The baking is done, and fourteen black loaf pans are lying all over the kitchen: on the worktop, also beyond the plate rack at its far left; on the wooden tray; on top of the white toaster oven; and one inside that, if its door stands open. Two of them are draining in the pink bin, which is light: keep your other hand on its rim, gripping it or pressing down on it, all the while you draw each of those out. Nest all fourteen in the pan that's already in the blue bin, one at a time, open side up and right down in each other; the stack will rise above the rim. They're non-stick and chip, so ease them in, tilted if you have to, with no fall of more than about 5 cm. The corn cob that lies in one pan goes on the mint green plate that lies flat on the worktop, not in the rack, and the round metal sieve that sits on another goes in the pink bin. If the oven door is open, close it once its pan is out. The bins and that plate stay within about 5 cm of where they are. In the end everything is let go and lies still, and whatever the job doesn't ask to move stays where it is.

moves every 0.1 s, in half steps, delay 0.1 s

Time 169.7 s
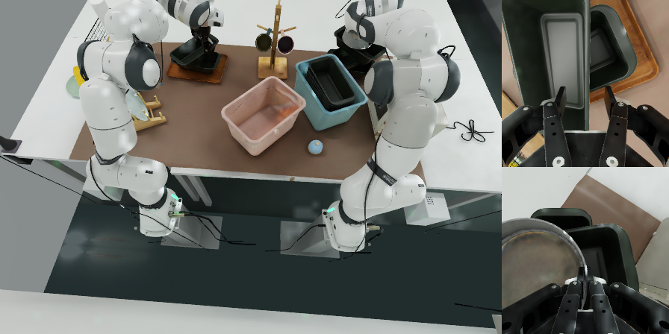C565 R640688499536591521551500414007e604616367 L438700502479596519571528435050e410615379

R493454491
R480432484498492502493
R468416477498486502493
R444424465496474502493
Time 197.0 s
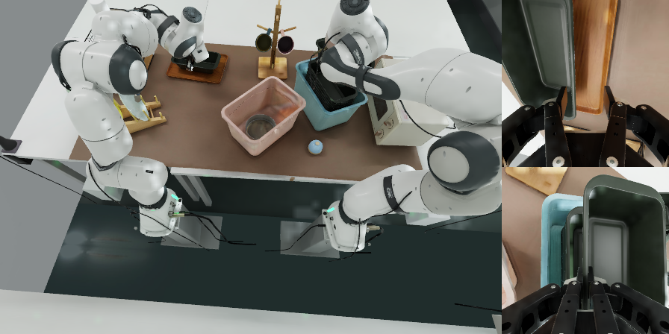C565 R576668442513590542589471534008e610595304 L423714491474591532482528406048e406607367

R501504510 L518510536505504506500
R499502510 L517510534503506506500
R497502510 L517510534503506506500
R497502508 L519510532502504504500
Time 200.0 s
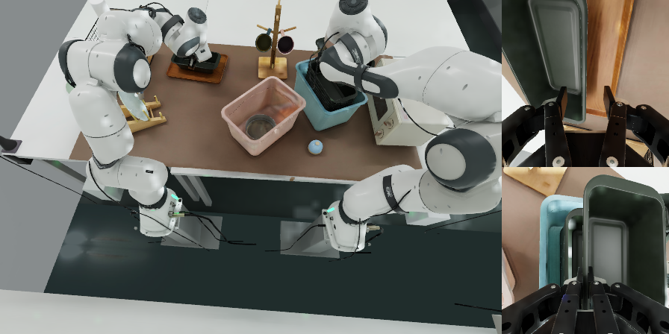C565 R576669444513590542589471535008e609595306 L424716495472590533480528406048e406609371

R501582494505500493492 L487560527
R501574492504502496492 L487564533
R501562494504504498492 L490566537
R501544494504504498492 L493550535502502500488
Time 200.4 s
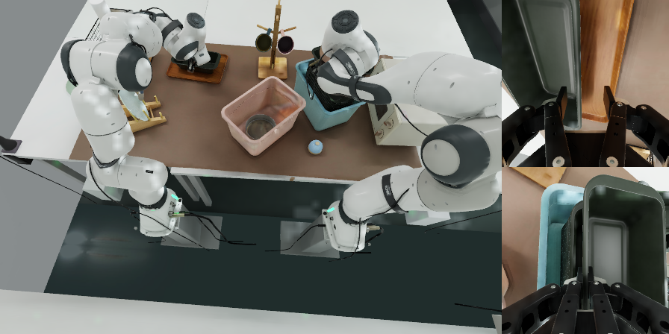C565 R576680444514589543587468537008e608595308 L422722495472590533481528406048e406611373

R502532496504506498492 L497534532502502500488
R502526496504506500492 L501520530502502500490
R502522496504506500492 L501512530
R502516496504504500530 L501510532502502500464
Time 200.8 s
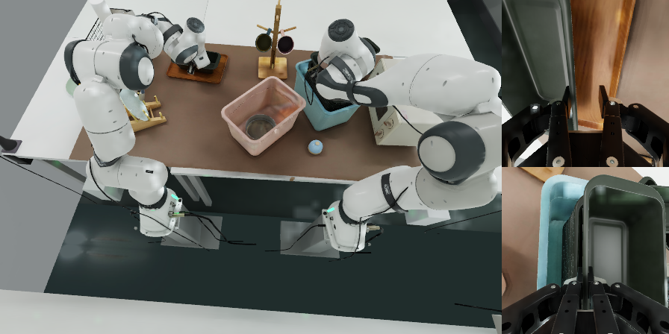C565 R575685443514589543587468537008e607595309 L421726496472590532480528406036e406612375

R504512496504504500530 L501510532502502500464
R502508496504504500530 L501512528502502500466
R504510496502506500517 L500516520500500500482
R503486490502506498500 L499516510500500500491
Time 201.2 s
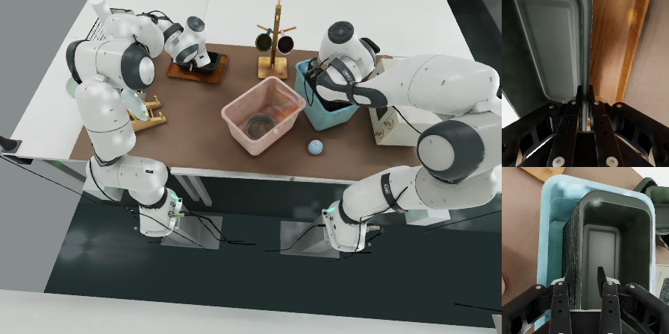C565 R575686444514589544587468537038e607595309 L421726499472590534480529407009e406613377

R503462486502506500500 L498516502498500500491
R511440491500512500500 L501490494498500500491
R522422494496518502500 L505464489
R541432506489528507500 L514442479498502500491
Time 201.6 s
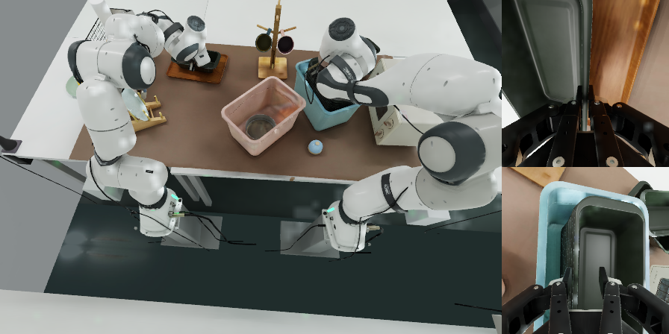C565 R577680445516588545588467535038e607595309 L421726500472590535480530407009e406614377

R552450519485536512500 L523418468498504500491
R565476532481542516500 L533406448498508500491
R569498545480544518500 L541400430498510498491
R568512554480546520500 L546406413498512498491
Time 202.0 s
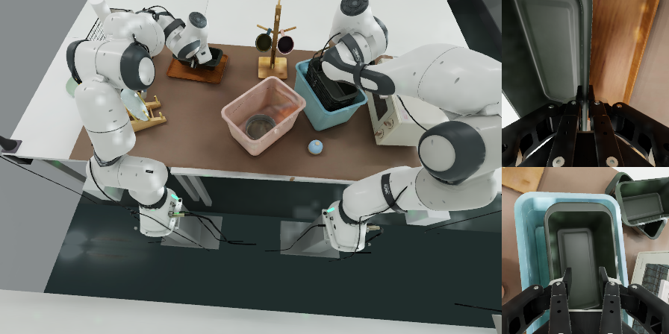C565 R586672448518591538594473520038e607595311 L426718500473589537477531408009e407611374

R564518560480546520500 L546416399498512498491
R562518560480548520500 L548424391496512500491
R560514558482550522500 L547428389496514500491
R560512558484550522500 L549428389496514500491
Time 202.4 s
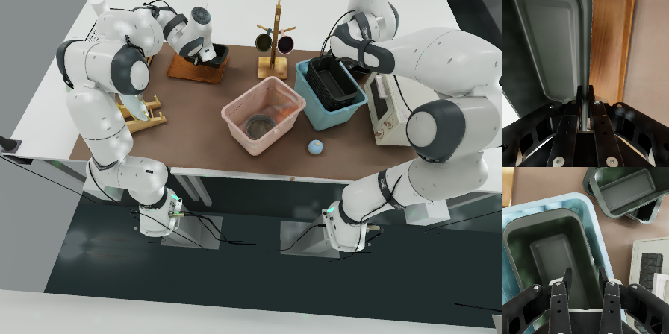C565 R597673456516595529598482504038e605595320 L433710493476589539472532410009e407607367

R560510556486550523500 L548428391496514500491
R560510556486550523505 L548428391496512500491
R558508557486550523505 L546430393498512500491
R558508557488550525506 L546430393498514500491
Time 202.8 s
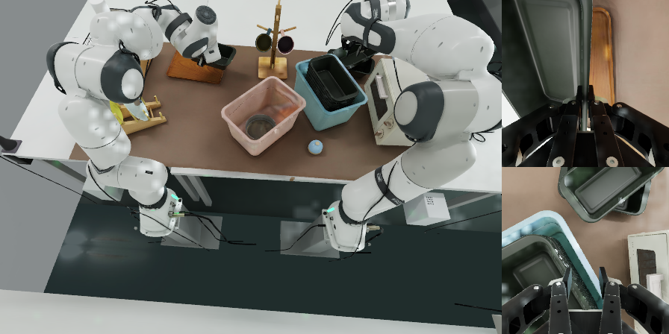C565 R610675465511597520598493480043e603598333 L444701483479589541465533412009e407602357

R556508559490548525500 L546432395498514500491
R556508559490548525500 L546432395498514500491
R556506559492548525500 L546432397498514500491
R554506561492548525500 L546434399498514500491
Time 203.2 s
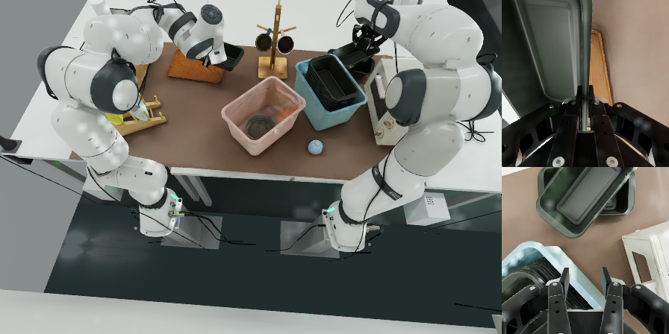C565 R619675473504598517593503462044e603601343 L452695475482588544460534415009e408599349

R554504561494548525500 L546434401498514500491
R554506561497548526500 L547434403498514500491
R554508563499548526500 L547436405498514500491
R552512561499548526500 L547436409498514500491
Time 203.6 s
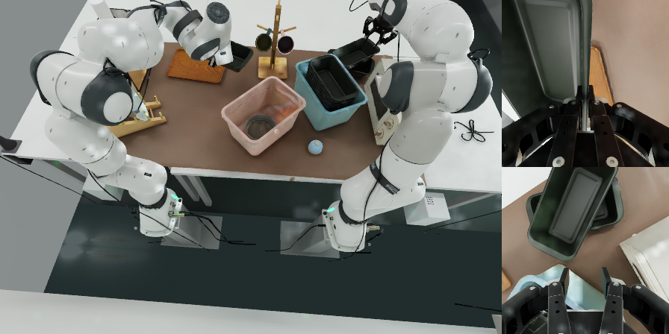C565 R632676482496598518579514441044e606607354 L463686466487588546454535419009e408598341

R552518561498546524500 L547438411498514500491
R546530560500544524500 L550440413498514500491
R544540558500542522500 L554442414498516500491
R535554551500538520500 L560448418498516500491
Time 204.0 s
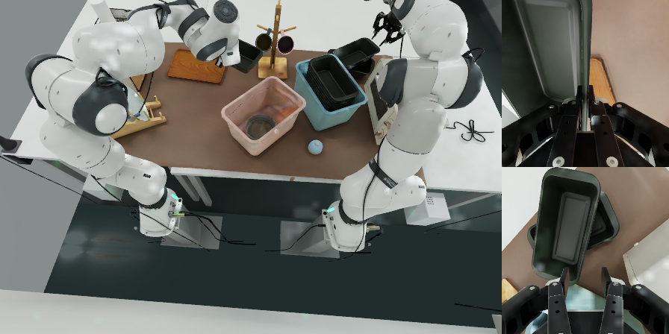C565 R642680490489597522563523426044e610613363 L473679458490588547448536422009e408597336

R527564548502534518500 L565452421498516500491
R514576541503526514500 L569460427498516500491
R501582534503520510500 L572464431498518500491
R489586527501514508500 L574470434498518500491
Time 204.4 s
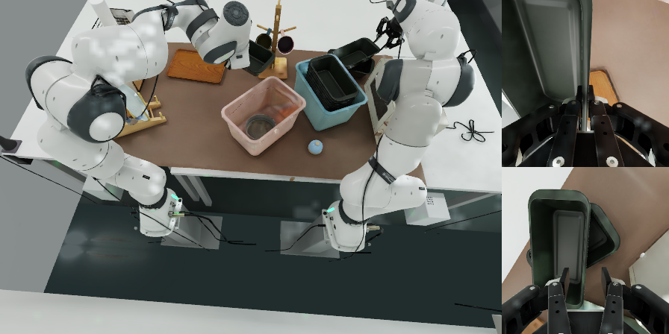C565 R648689495487596524554527420044e613618368 L484676452494587549443537427009e408597334

R478590520501510508500 L576474440496518500491
R475564513499508508500 L579478446496516500491
R474536505499506508500 L584482452496516500491
R476510500501506508500 L590484459496518500491
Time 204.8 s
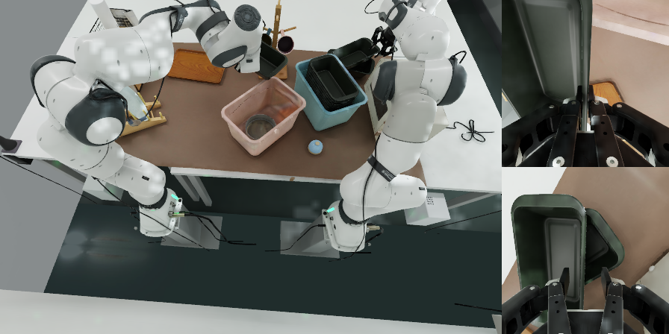C565 R649703498487596524551527418044e613622372 L498672445500586550437539433009e410597334

R476496500501506508500 L593486465496518500491
R476494500501506508500 L592486471498518502491
R476496498501504506500 L592484477498518502491
R478496496501504506500 L593484481500518504491
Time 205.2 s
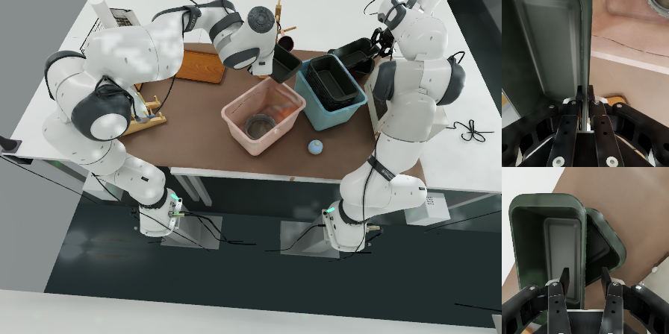C565 R648703499486596525550529418044e613623373 L510672441505587550432539438009e412598338

R481496496 L593482483500516504491
R487498493 L595482485500516502491
R493498493 L597480486500516502491
R497500492 L597480488500516502491
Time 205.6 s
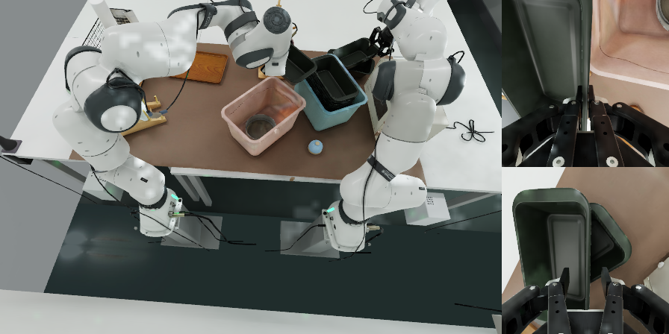C565 R646702499485595526548530418044e613622372 L526671440510586549427540445009e418601346

R500500496 L598480490500516502491
L598480492502516502491
L600480492502516502491
L600480494500516502491
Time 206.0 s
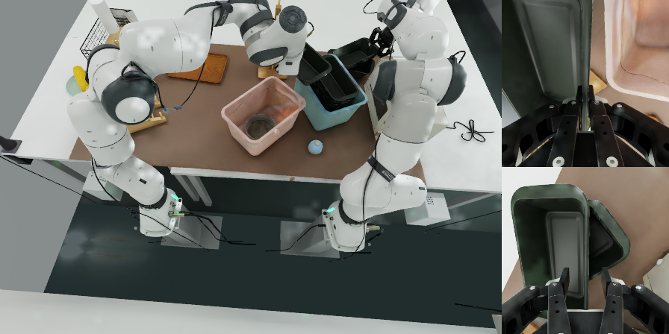C565 R646702498484595525548530417044e612622372 L538670441514586549424541450009e424604352

L600478494500518502491
L600476496500518502491
L602476498500518502491
L574476495500514504491
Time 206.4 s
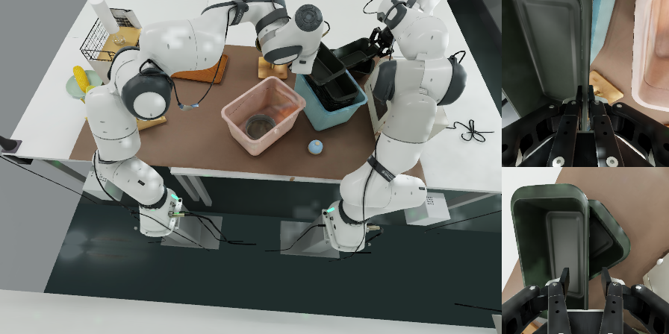C565 R646702498484595525548530418044e612622372 L552670442519585549421542455009e431610359

L570476493500514504491
L563474492502514502491
L561472490502514502491
L547474487502510502491
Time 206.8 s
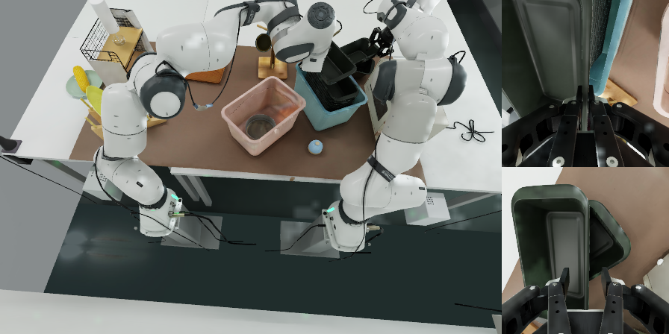C565 R646702498484595525548530418044e612622372 L563670443522585548419543460009e439618364

L541474486500510504491
L537474486502510504491
L535472485502510504491
L533472485502510502491
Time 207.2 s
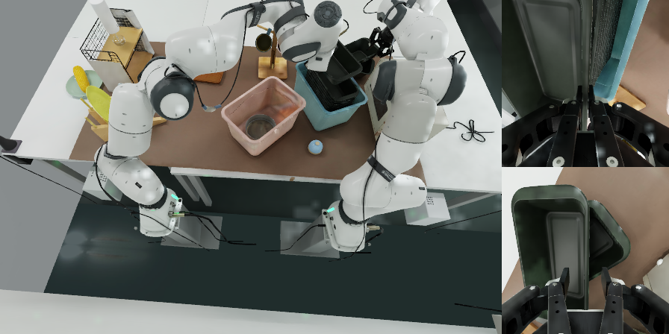C565 R646702498484595525548530418044e612622372 L568670444523585547418543462009e443622366

L530472483502508502491
L526472483502508504491
L526472483502508504491
L526472481502508504491
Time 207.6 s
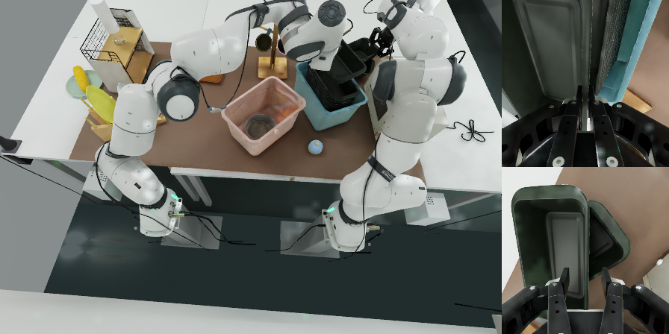C565 R646702498484595525548530418044e612622372 L571670445524585547418543463009e446625367

L520474482502508504491
L514474483502508504491
L508474481502506504491
L504472481502506504491
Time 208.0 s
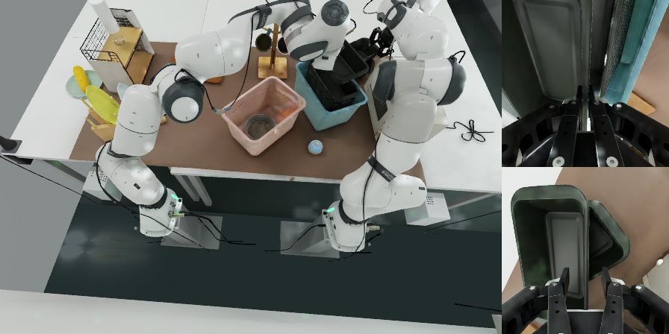C565 R646702498484595525548530417044e612622372 L574670445525585546417543464009e448627367

L504472480502506504491
L504470478502506504491
L502474480
L500482484
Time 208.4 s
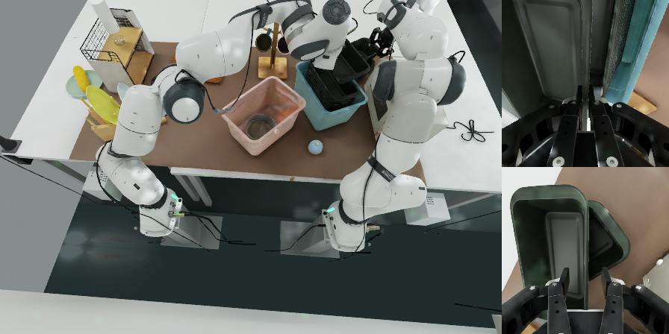C565 R646702498484595525548530417044e612622372 L575668444525585546416543466009e448628367

L495490492
L494496499
L492498501
L492498499
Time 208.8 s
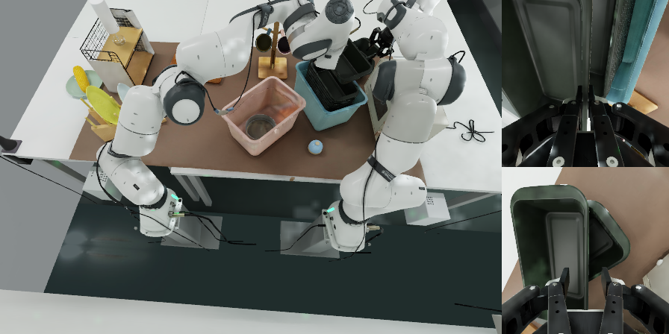C565 R646702498485595525548530417044e612622372 L575666443525585547416543467009e449628366

L494500497
L496500496
L495502494
L498504496
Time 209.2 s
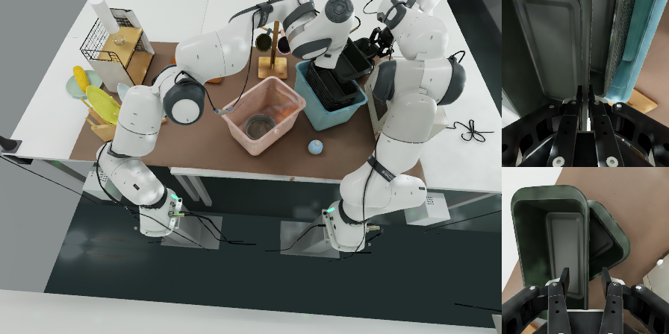C565 R646702498485595525548530418044e612622372 L575666443524585547416543467009e449627366

L498506496
L498504496
L498504496
hold
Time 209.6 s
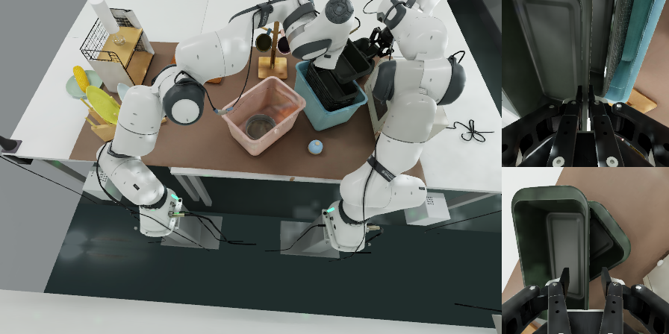C565 R646702498485595526548530418044e612622372 L574666443524585547416542467009e449627366

hold
hold
hold
hold
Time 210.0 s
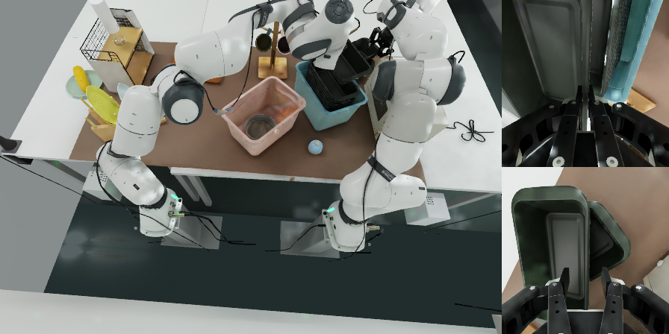C565 R646702498485595526548530418044e612622372 L574666442524585547415542467009e448627366

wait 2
L504498500
R496518502 L506526497500498502491
R495536509 L505554493499496506491
R491552513 L507574493499496508491
R490560517 L510582495499496510491
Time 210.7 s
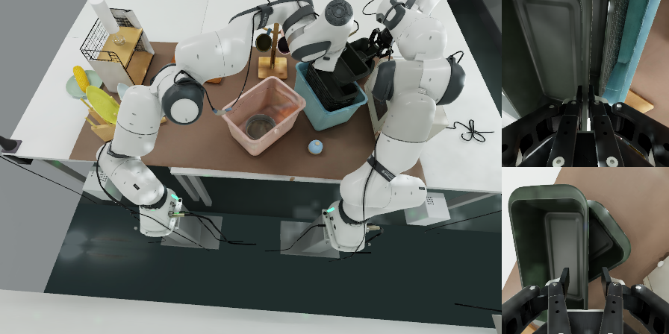C565 R646704498485596525548529418044e612623373 L573670441522586546415540466009e448627366

R490560519 L514572501501498508491
R488556519 L517560504503498506491
R489536515502500500492 L517544506
R491518511502500502492 L517532508
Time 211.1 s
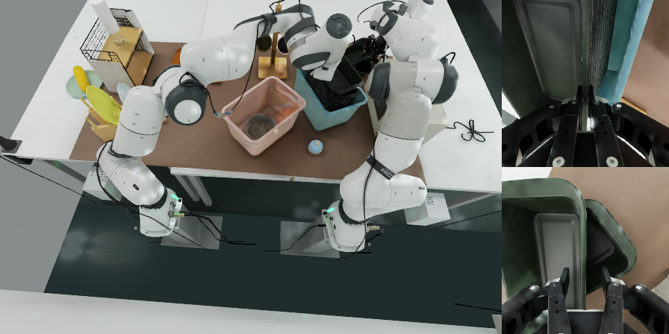C565 R645714500485596524548528417044e612626376 L573680440518588544414535464009e450628366

R493504509502500502492 L517524508
R493496507 L515520509506498499491
R495496507502500502464 L515516509506498499529
R494498505502500502464 L515514509506498499529
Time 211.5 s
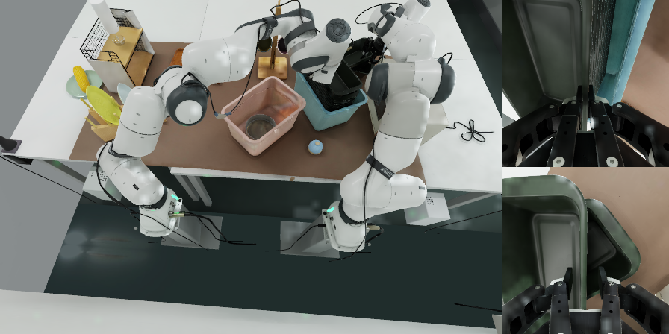C565 R645715501485596524549528417034e612627377 L573683440518588543414535464009e450629367

R494500505502500502466 L515512511506500499529
R496502502502500502483 L513514509506500501517
R500504500500500502492 L508492501506500501505
R500504498500500502492 L501470492506500501500
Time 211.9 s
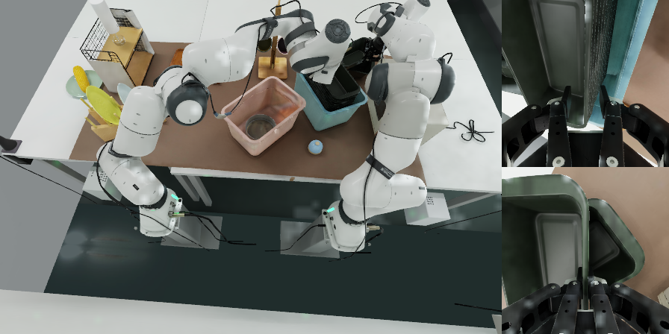C565 R644715502485596525549529418008e612627377 L574683440518588543414536464037e450629367

R500478496500500500492 L490450481506500501500
R500452496 L475434472506498503500
R499426494 L449444471505498506500
R499404490 L423458471503498506500
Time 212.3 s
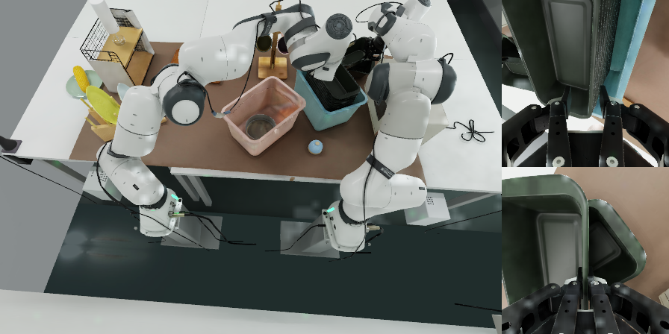C565 R644713503484595527549531418008e612627376 L573674438520587546414538465037e446624365

R496388482496496500492 L403480475499498506505
R498384476494496499492 L394494480498498504505
R497384470494492497492 L392502483500498504506
R499390468493490495492 L392506483
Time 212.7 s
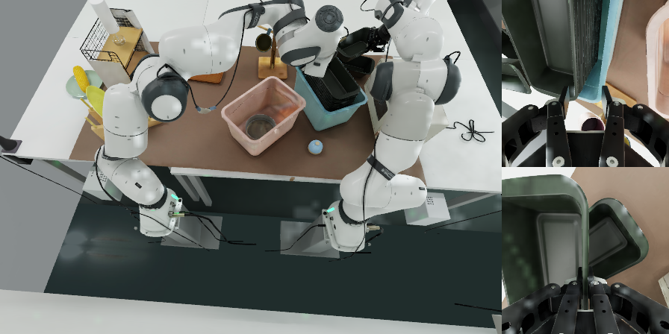C565 R642698503481594527551533420008e613624374 L560670436518587546414537464043e437614360

R496394464493488493492 L394504480
R494398462493484493492 L398502480
R492400457495480492492 L398498480
R489402453495476492492 L400496482502506502500
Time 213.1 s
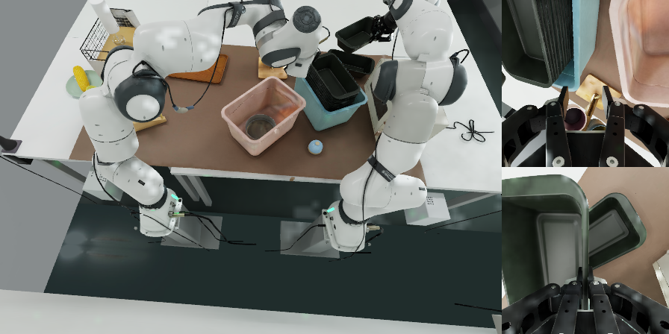C565 R639686501479594526555533423008e613621371 L546671436517587546415537462044e427606355

R483406447495470490492 L402494482502506502506
R478408442495466490492 L404494481502506504506
R467420435495460492492 L406492481502506504507
R463430427495454492492 L408490483502506502500
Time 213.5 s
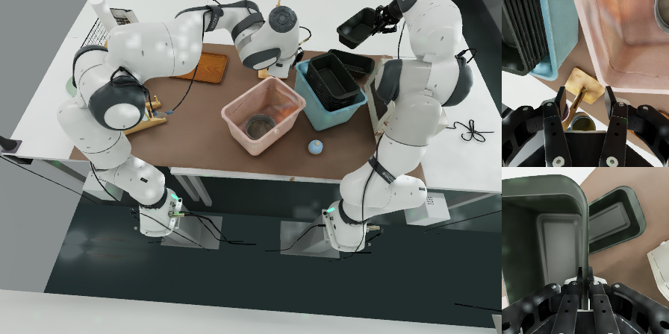C565 R634673496476594523567533433008e613618368 L531671435517588545415536462050e418600345

R460448422495450492492 L408488485504506502500
R458462418495448492492 L408486485504506502500
R455476414495448492492 L410486485504506502500
R455486408493448493492 L412484483504506502500
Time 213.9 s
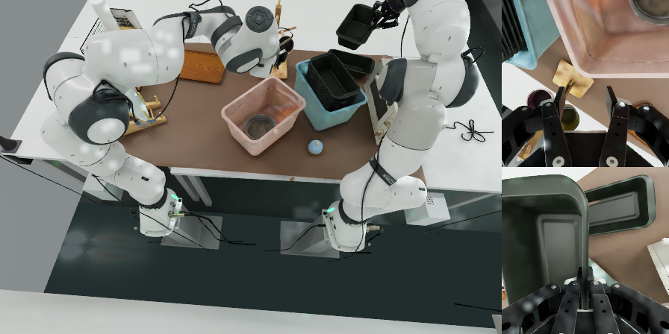C565 R626666489471594517582533454008e612614365 L516670434517588545415536462052e411597334

R452490404493448493492 L414484482504506502506
R452492402495448490492 L416484482504508502506
R452492402495448490492 L418484482504508502508
R450492400495448490492 L420484482502508502500
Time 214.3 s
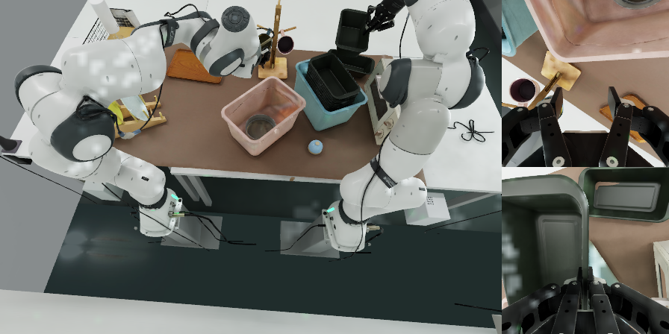C565 R617665480468594508593533481008e610610360 L499669434516588546415536461058e404596322

R450492398495446490492 L452486481502508502500
R452492398495446490492 L484488481502510502500
R458494402495450490492 L510490483502510500500
R467494409495456490492 L525492486502512500500
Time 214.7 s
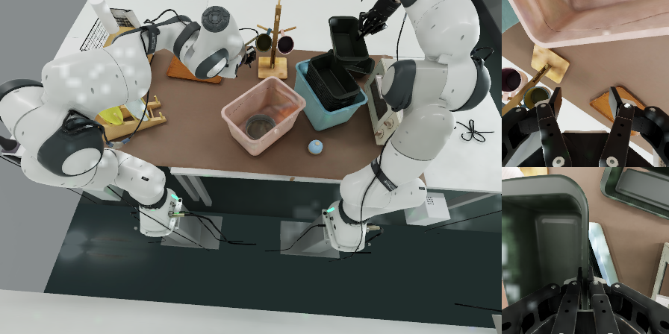C565 R608664472467595501594533505008e608607355 L490669433515587546416536460060e400596316

R476496418495464490492 L527492489500512500500
R490496435495476490492 L525490489500510502500
R496496440495480490492 L521490492500508500500
R498496444495482490492 L516490496
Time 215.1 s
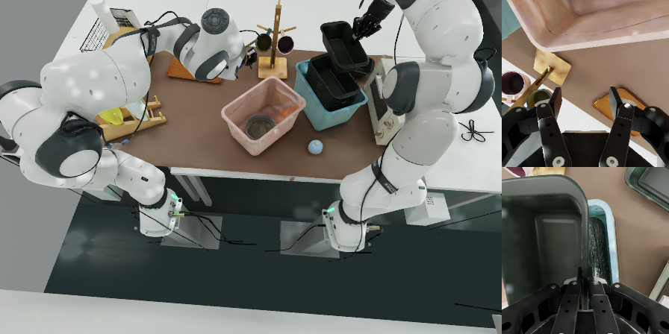C565 R602664466468595495592532522008e606605351 L492669431517587546414536463060e400596315

R500496444495484490492 L510490503
R501496446495484490492 L507492505
R501496448495486490492 L504496504
R501494448495486490492 L502502502
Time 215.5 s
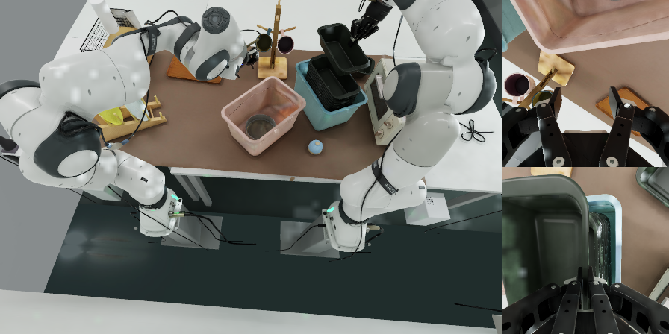C565 R600664463468595493590533530008e606604350 L493667431518587546414537465060e400596315

R501494448495486490492 L502504502
R505494451495490488492 L502506502
R510496455495494488492 L502506502
R514496460495496488492 L502506502
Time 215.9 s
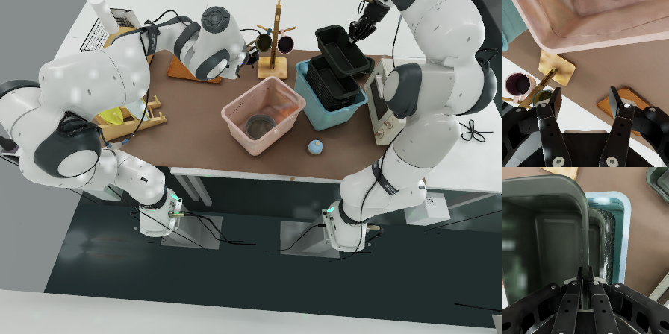C565 R598664461469595491588532536008e605603349 L493667431518587546414537465060e400596315

R516496462495498490492 L502504502
R517496464495498490492
R517496464495500490492
R513494469495500492492
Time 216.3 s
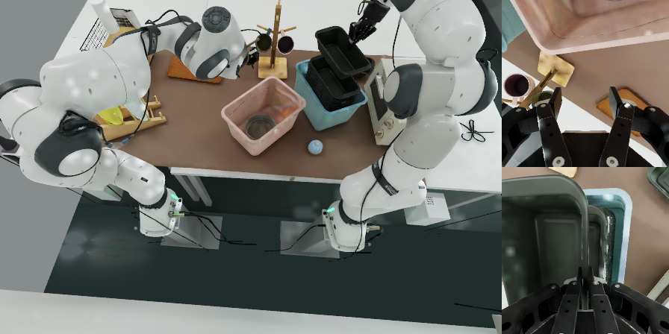C565 R598664459470595490588531536008e605603348 L493668431518587546414536465060e400596316

R508494477
R505496487
R504500498
R502504504
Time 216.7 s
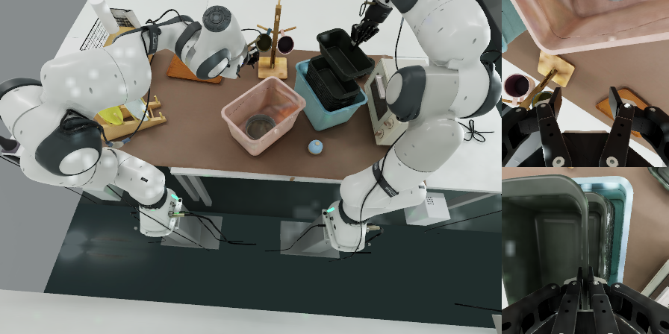C565 R600662455473596489588530537008e605602345 L493668431518587546414536465060e400596316

R501504506
R499504506
R499502506
R499502508
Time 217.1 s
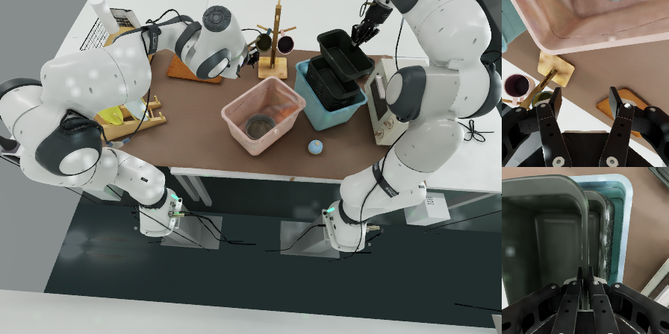C565 R600663455473596488588530536008e605602345 L493668431518587546414536465060e400596316

R501502508
R501502508
R501502508
R501500508
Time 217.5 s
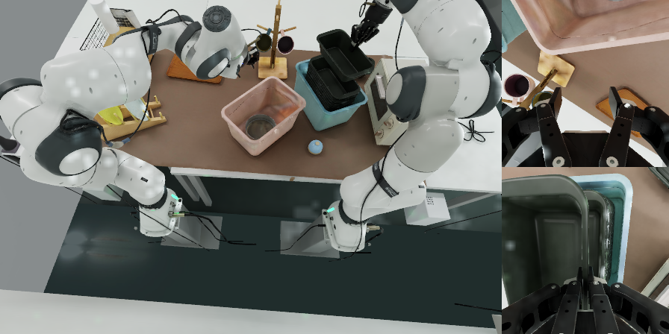C565 R600663455473596488589530535008e605602345 L493668431518587546414536465060e400596316

R501498506
R501498506
R501496506
R501496506
R501498506
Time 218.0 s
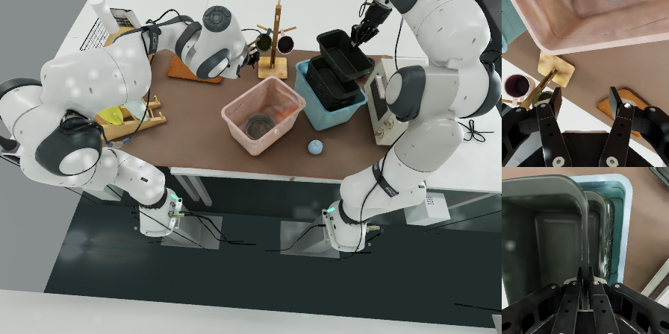C565 R600663456473596488589530535008e605602345 L493668431518587546414536465060e400596316

hold
hold
hold
hold
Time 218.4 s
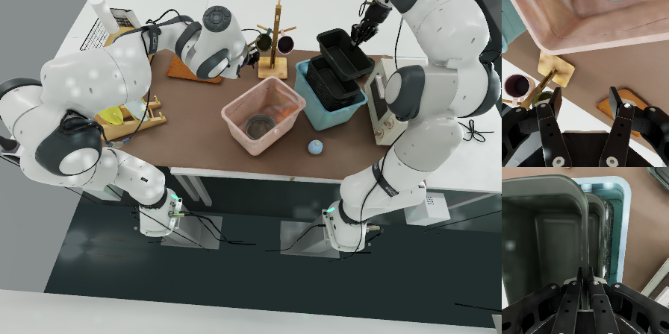C565 R600663456473596488589529536008e605602346 L493668431518587546414536465060e400596316

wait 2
R500524496
R497550494500500504492
R497572494
R495586490
R495580488501498506492
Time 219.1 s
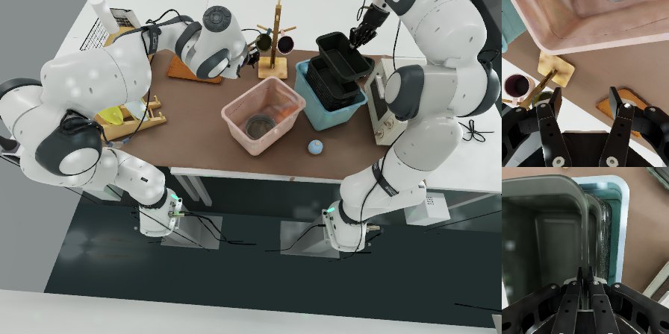C565 R600669457473596488589529534008e605602346 L493668431518587546414536464060e400596316

R493570487501496506492
R491552487501494506492
R489540487503494506492
R487530489503494506492
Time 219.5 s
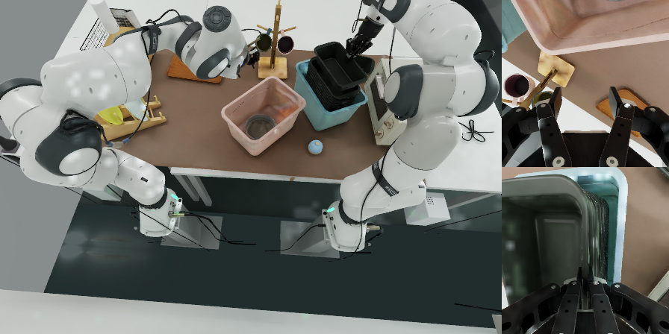C565 R601679457473595487590530533008e605603347 L494668431518587546414536464060e400596316

R487526489505494506492
R487520489505494506530
R487516491505494506530
R487512489503494506530
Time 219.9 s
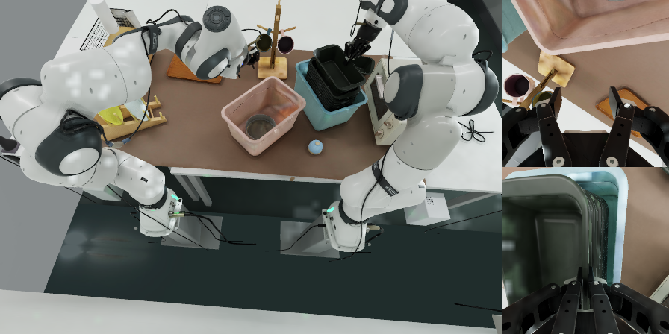C565 R601682457473596487590529533021e605603347 L493668431518587546414536464060e400596316

R489510489503496506517
R493486493503494506500
R498462496505492506500
R511444511508482501500
